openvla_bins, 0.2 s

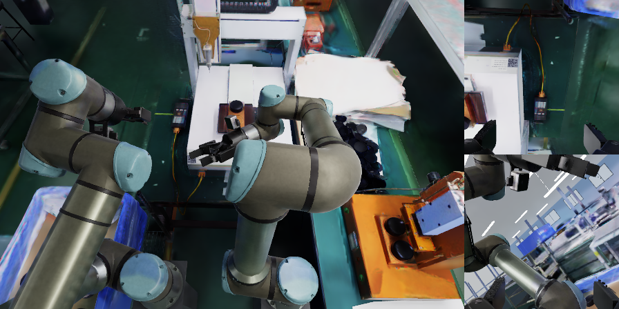R -110 15 776, -84 37 -40, -49 -20 85, 88. L -289 -97 741, 1 8 100, -100 -2 1, 88. Camera 993, 1 -54 -84

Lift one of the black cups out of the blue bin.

115 126 128 88 130 119 255 128 128 128 128 128 128 255
